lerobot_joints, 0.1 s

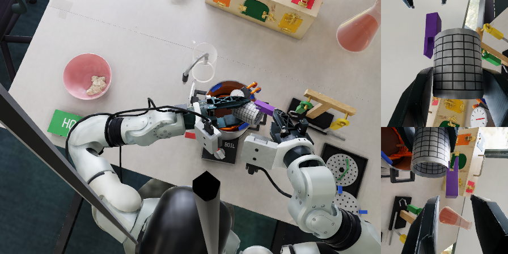R joints -98 -75 36 -38 15 55 72, 279 -74 309, 64 42 -64, 64 18 75, 28. L joints -50 60 -35 -40 -13 19 -11, 292 -14 249, 53 -85 0, -42 -26 -87, 45. Camera 87 24 936, 18 7 -98, 38 -92 0
{"right_j1.pos": -98.3, "right_j2.pos": -74.8, "right_j3.pos": 35.9, "right_j4.pos": -37.6, "right_j5.pos": 14.7, "right_j6.pos": 55.3, "right_j7.pos": 72.0, "right_grip.pos": 35, "left_j1.pos": -50.3, "left_j2.pos": 59.9, "left_j3.pos": -35.5, "left_j4.pos": -39.6, "left_j5.pos": -13.0, "left_j6.pos": 19.0, "left_j7.pos": -10.7, "left_grip.pos": 54}

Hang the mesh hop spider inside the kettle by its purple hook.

{"right_j1.pos": -98.0, "right_j2.pos": -72.1, "right_j3.pos": 38.8, "right_j4.pos": -38.6, "right_j5.pos": 12.7, "right_j6.pos": 58.2, "right_j7.pos": 69.7, "right_grip.pos": 35, "left_j1.pos": -50.3, "left_j2.pos": 59.9, "left_j3.pos": -35.5, "left_j4.pos": -39.6, "left_j5.pos": -13.0, "left_j6.pos": 19.0, "left_j7.pos": -10.7, "left_grip.pos": 0}
